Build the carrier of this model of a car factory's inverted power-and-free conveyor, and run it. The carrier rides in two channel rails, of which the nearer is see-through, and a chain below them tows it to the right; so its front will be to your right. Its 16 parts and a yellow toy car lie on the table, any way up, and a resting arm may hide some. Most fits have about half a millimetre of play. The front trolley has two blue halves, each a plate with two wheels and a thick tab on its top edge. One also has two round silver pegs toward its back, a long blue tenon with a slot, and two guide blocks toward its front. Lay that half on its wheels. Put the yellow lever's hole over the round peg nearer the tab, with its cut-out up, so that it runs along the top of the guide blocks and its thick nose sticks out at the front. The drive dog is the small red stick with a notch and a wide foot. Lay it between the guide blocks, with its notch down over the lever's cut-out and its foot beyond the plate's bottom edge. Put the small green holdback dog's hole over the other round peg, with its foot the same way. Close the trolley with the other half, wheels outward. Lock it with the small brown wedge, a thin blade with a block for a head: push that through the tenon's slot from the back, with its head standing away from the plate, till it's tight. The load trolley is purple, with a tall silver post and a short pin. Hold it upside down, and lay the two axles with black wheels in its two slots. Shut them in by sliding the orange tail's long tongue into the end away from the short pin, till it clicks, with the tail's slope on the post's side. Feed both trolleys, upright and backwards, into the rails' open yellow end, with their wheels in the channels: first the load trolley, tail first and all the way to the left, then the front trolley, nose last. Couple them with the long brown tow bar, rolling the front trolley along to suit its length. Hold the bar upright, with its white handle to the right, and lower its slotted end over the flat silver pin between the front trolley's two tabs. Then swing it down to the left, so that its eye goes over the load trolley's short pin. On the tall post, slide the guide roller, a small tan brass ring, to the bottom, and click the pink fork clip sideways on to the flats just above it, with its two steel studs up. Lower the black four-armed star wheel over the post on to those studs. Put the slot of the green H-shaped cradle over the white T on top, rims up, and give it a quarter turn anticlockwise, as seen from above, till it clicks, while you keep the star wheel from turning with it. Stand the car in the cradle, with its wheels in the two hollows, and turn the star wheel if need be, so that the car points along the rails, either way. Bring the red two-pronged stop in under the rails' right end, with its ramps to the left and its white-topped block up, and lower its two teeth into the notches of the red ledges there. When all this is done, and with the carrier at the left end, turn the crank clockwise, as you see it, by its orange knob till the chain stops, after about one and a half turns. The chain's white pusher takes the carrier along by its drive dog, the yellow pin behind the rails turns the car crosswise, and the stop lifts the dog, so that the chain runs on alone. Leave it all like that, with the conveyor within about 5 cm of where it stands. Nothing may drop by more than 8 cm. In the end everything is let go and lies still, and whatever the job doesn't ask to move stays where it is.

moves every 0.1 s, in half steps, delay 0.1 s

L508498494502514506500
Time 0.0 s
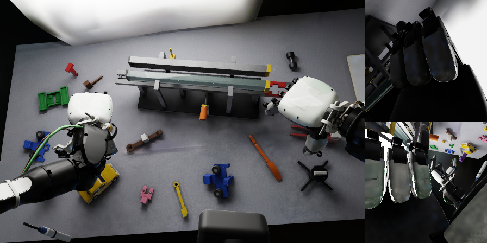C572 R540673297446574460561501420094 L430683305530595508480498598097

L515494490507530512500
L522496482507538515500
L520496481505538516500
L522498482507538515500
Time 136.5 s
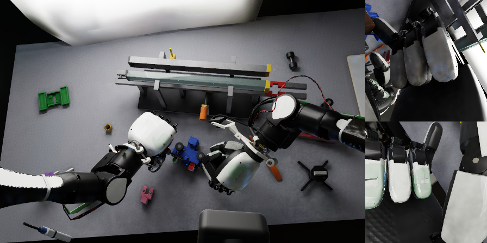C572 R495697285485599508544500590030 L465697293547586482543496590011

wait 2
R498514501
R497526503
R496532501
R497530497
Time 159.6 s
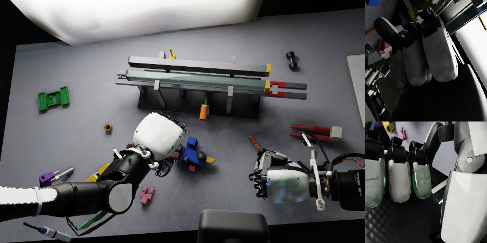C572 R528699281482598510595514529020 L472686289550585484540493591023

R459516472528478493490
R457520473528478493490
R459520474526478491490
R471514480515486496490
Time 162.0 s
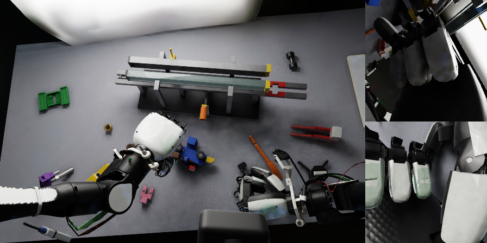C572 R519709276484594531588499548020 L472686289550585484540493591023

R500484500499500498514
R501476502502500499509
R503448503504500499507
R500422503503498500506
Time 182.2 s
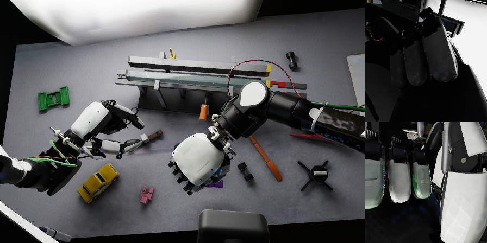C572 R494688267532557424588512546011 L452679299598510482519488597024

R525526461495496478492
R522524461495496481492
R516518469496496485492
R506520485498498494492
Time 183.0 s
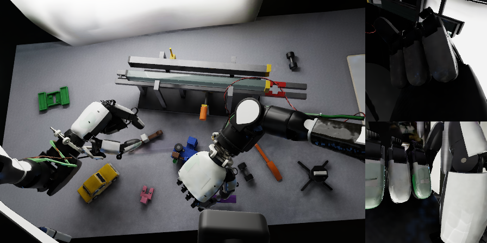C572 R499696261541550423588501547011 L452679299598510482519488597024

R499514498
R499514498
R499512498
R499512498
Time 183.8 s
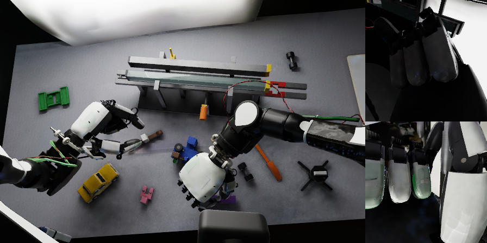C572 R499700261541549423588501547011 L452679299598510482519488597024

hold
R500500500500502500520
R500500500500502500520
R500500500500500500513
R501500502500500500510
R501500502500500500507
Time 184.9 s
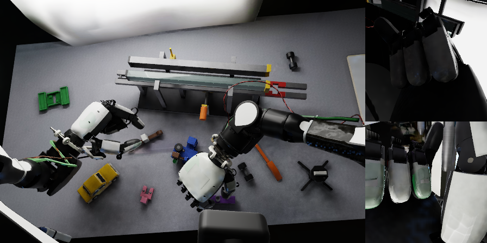C572 R499699261541549423588501547022 L452679299598510482519488597024

R485458533
R475442549
R479458535
R488482517
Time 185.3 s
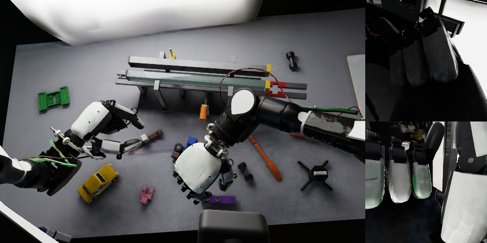C572 R496691267540550423588501547022 L452679299598510482519488597024

R498498504
hold
hold
hold
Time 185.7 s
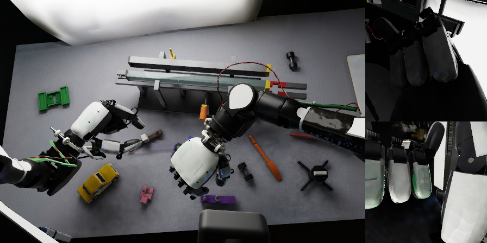C572 R495690267540550423588502547022 L452679299598512482520487597024

hold
R510486502501512507500 L514504489508510509500
R519472505500526513500 L529508476516520520500
R533464512503536513500 L537504470522526521500
R544468519506540511500 L534500472522526518500
R548468521506542508511 L532496476522524518500
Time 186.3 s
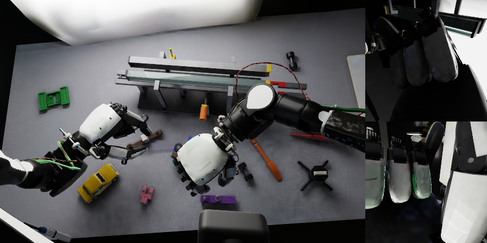C572 R498685269521554418595510530022 L457681294591527470536478591024

R550468521505542506511 L531492478525524518500
R552472522505542503509 L530488480528524516500
R553474521504544502507 L529486482527522514500
R556478521504544499505 L529484484529522513500
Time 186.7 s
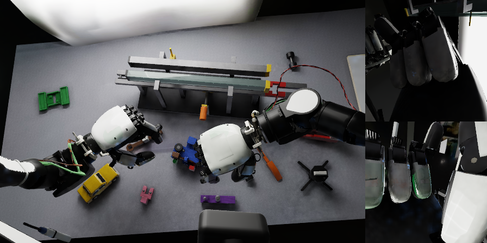C572 R505679272496556417599514504028 L463680290581545463553468578024

R559480519505544496505 L527482486530522514500
R561484518505542493505 L527482489530522512500
R562486516502542493500 L528480490532520510500
R565490514501542489500 L526480491533520509500
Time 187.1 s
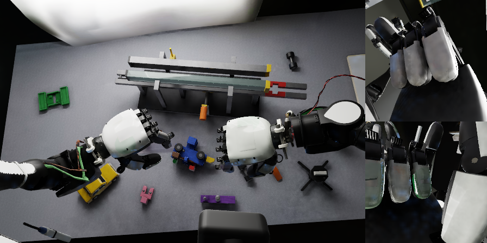C572 R514675276474558423597513478029 L468678288571560463568458561024

R567494513501542486500 L526478491533520509500
R569498508501542486500 L526480494535520508500
R569500506499540483500 L525480495535518508500
R574508499498538478500 L525480495533518506500
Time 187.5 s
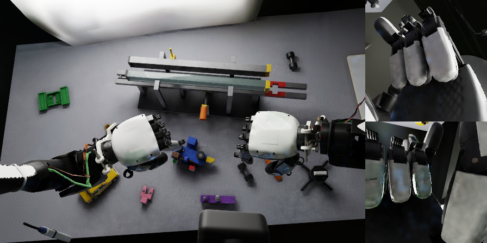C572 R525675278460561431588505453029 L473674286562573470577450539024

R573510498498538478500 L527480496535518505500
R549508494496524485500 L527480499537518504500
R525504495498510491500 L527480496535516502500
R506500498 L527482496535516502500
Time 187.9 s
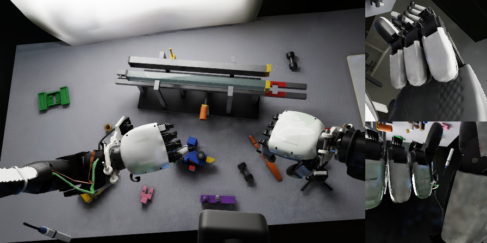C572 R535676278455564438579496439029 L478671286556581483583446516024

L529484494535518502500
L530486496535518502500
L527486496534516501500
L529488494536516499500
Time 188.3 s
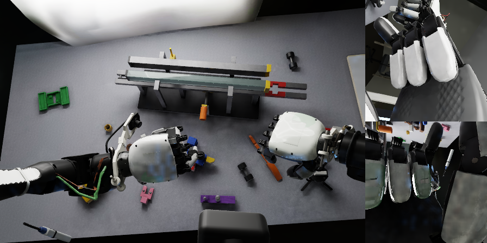C572 R534676277455564438579496439029 L483668286553585498584447493024

L531490493536516499500
L531494493536518499500
L528496493536518499500
L528498493536516499500
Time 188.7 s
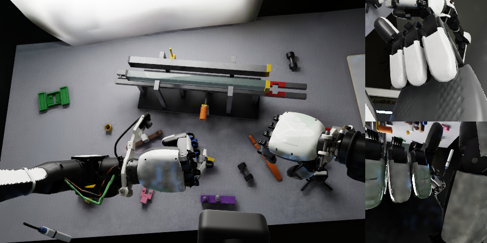C572 R534676277455564438579496439029 L488667284554583514582451469024

L526500491534516498500
L527504489536518497500
L527508486536518497500
L526514481534518498500
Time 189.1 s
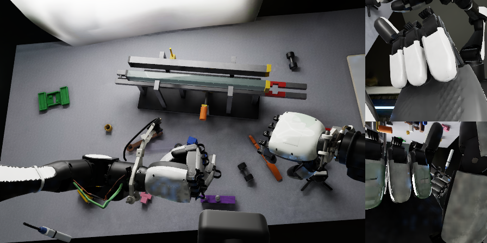C572 R534676277455564438579496439029 L493667282558577528576461449024

L524516478532520498500
L523522474533520496500
L521526472533520496500
L518534465532520498500
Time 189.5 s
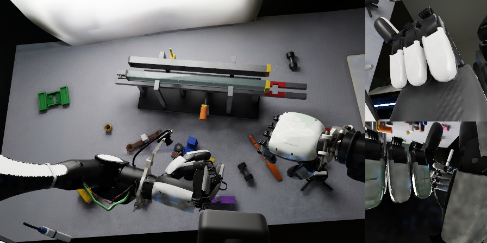C572 R534676277455564438579496439029 L497670278564567538567474431024

L517538463533522496500
L513548456530522496500
L507550455527520496500
L505538468517514499500
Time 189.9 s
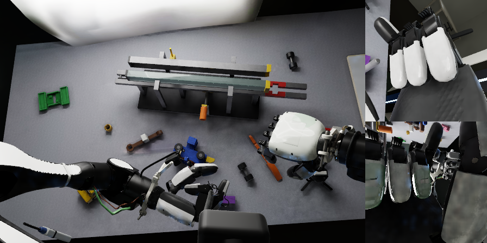C572 R534676277455564438579496439029 L499678270572555542556490418024

L501532476510510500500
L499530480510508500500
L498530478508508501500
L499524483507506499500
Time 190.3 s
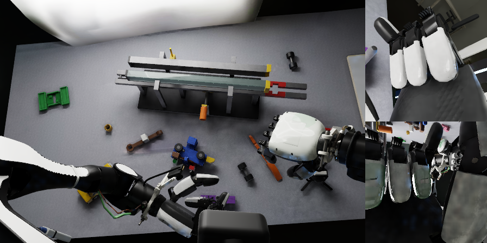C572 R534676277455564438579496439029 L499683265575552541551496414024

L500520487504506499500
L500518490503504500500
L499514493504504499500
L498512491
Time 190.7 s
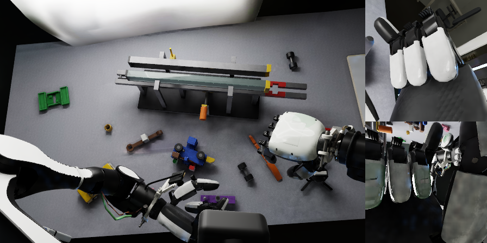C572 R534676277455564438579496439029 L499687263576551541548498412024

L498512491504504499500
L498512491
L501508494
L500504497
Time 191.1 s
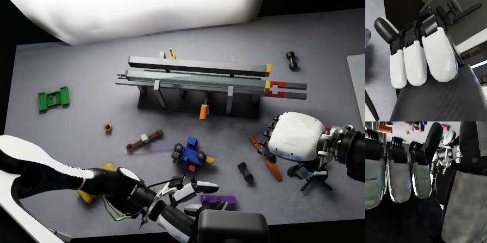C572 R534676277455564438579496439029 L499689262577550540547499412024

hold
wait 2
L498524501
L497546500
L498550501
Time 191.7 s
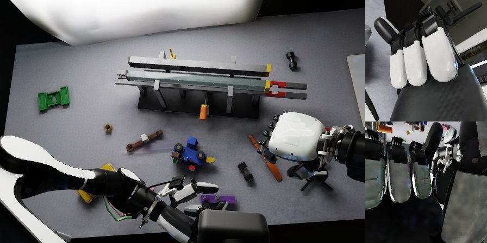C572 R534676277455564438579496439029 L498693262577549540547500412024

L501538502
L503524500
L502518499
L502508499500500500474
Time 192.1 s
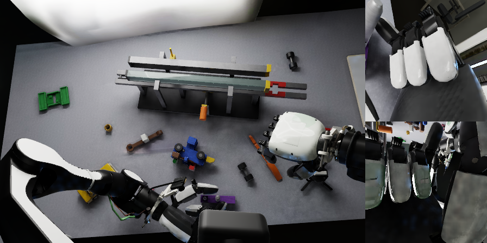C572 R534676277455564438579496439029 L498698262577550540546500411024

L500502500500500500474
L500500500500500500485
L500500500500500500493
L500500500500500500493
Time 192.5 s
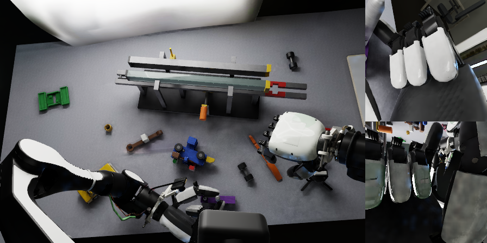C572 R534676277455564438579496439029 L498699262577550540546500411010

L500500500500500500493
L501488502
L500476503
L500452503
L500432503
L501450502
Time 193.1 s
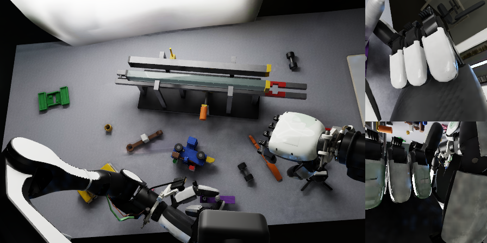C572 R534676277455564438579496439029 L498692262576550540547500412010

L500476503
L500494503
L500496503
L501496502
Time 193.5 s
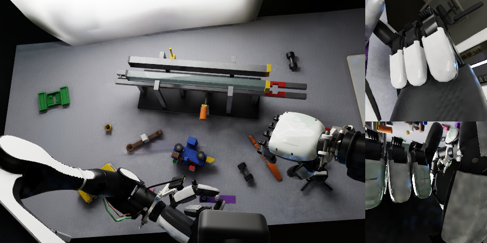C572 R534676277455564438579496439029 L498690262577550540547500412010

L501496502
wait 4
L502488512487494503493
L503476523474484506493
L501470527468480505493
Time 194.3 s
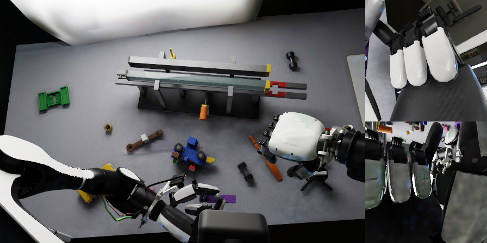C572 R534676277455564438579496439029 L499688264573556539551493414010

L499474524468482505493
L499480521468482505493
L499480521467482504493
L498482517465484505493
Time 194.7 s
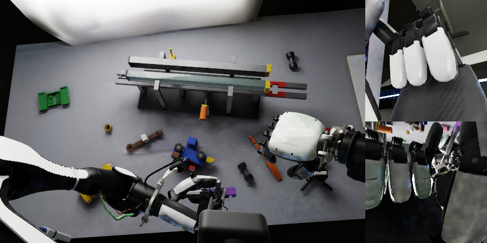C572 R534676277455564438579496439029 L499684268566568533562476425010

L498484517467484504493
L498484517466482502493
L499484514466484502493
L499484511466484502493
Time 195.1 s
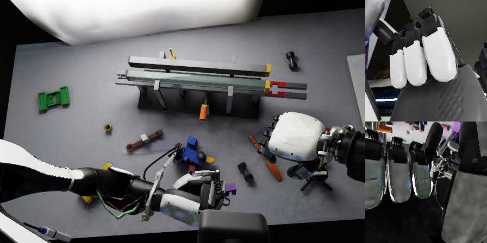C572 R534676277455564438579496439029 L498682271560577522571461441010

L498484510466484499493
L498486507465486498493
L498486507465486498493
L499486508465486498493
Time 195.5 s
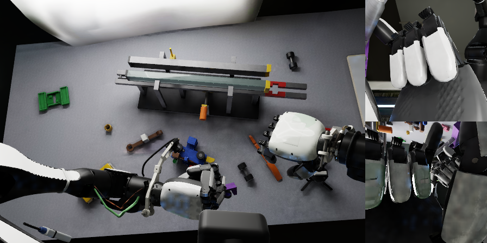C572 R534676277455564438579496439029 L498680273559581507576448460010

L501486507465486498493
L501486507466486497493
L501486504465486495493
L501486504464488493493
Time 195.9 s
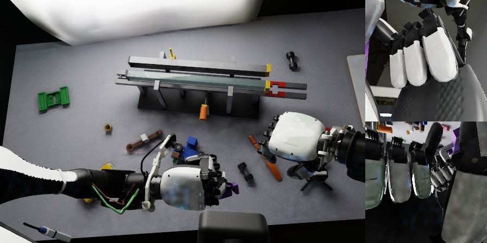C572 R534676277455564438579496439029 L498678274560579492578439482010

L501486504464488493493
L501486504465488492493
L503486503465488492494
L504486505465488492494
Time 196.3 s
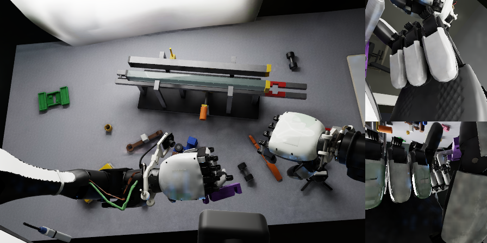C572 R534676277455564438579496439029 L498675274565572477575434505010

L504484505464488491494
L502484506466488489494
L504486507467488488494
L505486506466488487494
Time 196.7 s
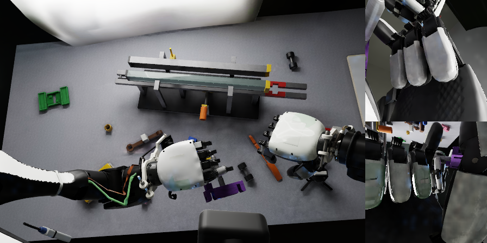C572 R534676277455564438579496439029 L499672275572560466569433528010

L507486505463490486494
L506488508465490485494
L504488512467488485494
L504490512467488485494
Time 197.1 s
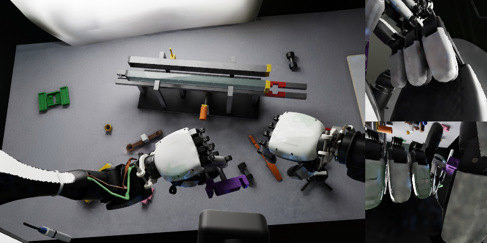C572 R534676277455564438579496439029 L500669276580543458560437550010

L504490512466490484494
L503492510466490484494
L500492513466490484494
L501492514466490484494
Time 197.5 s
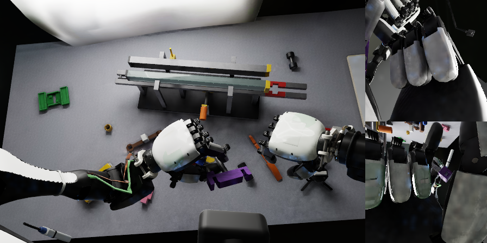C572 R534676277455564438579496439029 L501666279588520456547446570010

L501494517468488482494
L500494518468488482494
L498494517468488480494
L496496521468488480494
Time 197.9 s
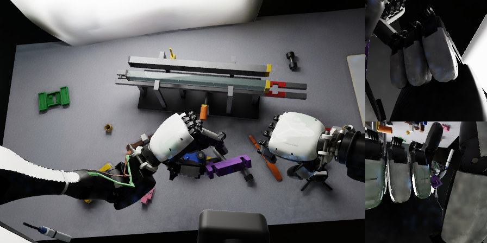C572 R534676277455564438579496439029 L500664282592501460536457583010

L495498522468488480494
L493498523469488481494
L492500525471488480494
L490502526471486477494
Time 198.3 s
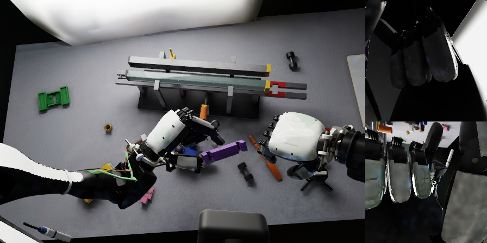C572 R534676277455564438579496439029 L499663287593479470524472593010

L489504527471486477494
L487506526472488479494
L486506524476488483494
L490508519483490488494
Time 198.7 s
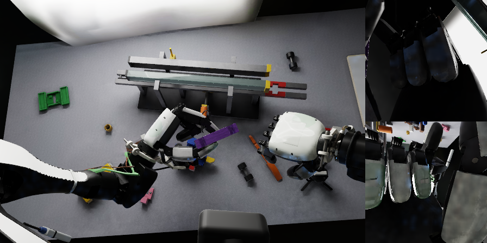C572 R534676277455564438579496439029 L497662293591461484512487599010

L490508513487492490494
L492510512490494490494
L492510509490494490494
L493510511488494492494
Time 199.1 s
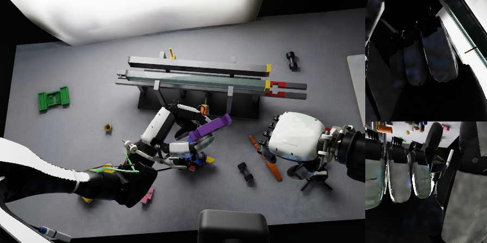C572 R534676277455564438579496439029 L495663296588453493506495600010

L492510509488494492494
L494510508492496494494
L497508503
L498506501
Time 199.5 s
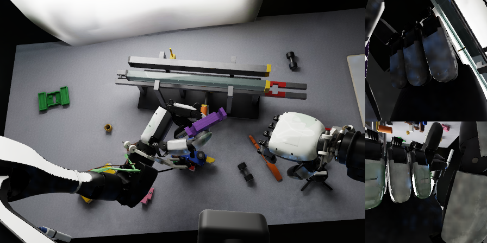C572 R534676277455564438579496439029 L494664297586449497503499600010

L499504498
L499504498
L499504498
L500504500
L500502500
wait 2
R488512502498504494500
R477526503494508487500
R464534503495514484533
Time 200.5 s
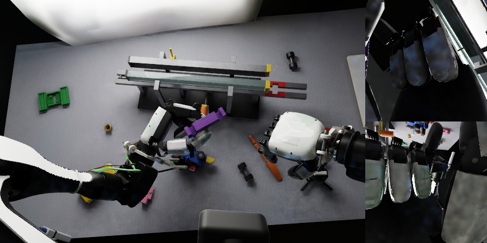C572 R534679278456565438576490436029 L494664297586449497503500600010

R455534505499516486533
R457538501501520486526
R461542496503520487515
R461544493505520496509
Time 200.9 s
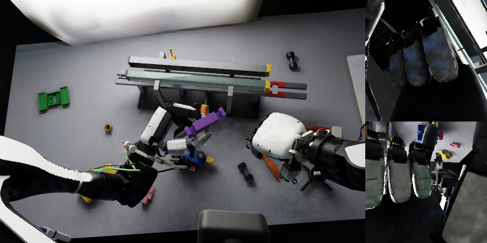C572 R528686280454570445564483425055 L494664297586449497503500600010

R461544493507520502507
R475532492504510499505
R480530491503510503505
R479528496505512509505
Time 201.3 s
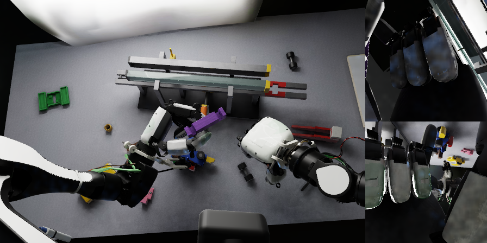C572 R523691280447571454555488417057 L494664297586449497503500600010

R486532499508512506500
R492524496503508503500
R491520495501506504500
R490516498504504507500
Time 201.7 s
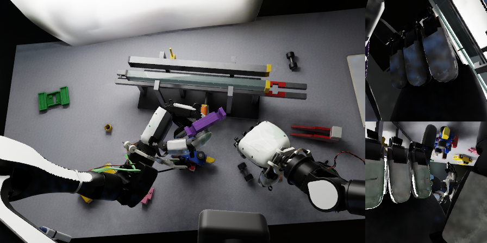C572 R520695280440570461550494413058 L494664297586449497503500600010

R493518498504504507500
R495518497502506506500
R494518499502506506500
R493516498502504506500
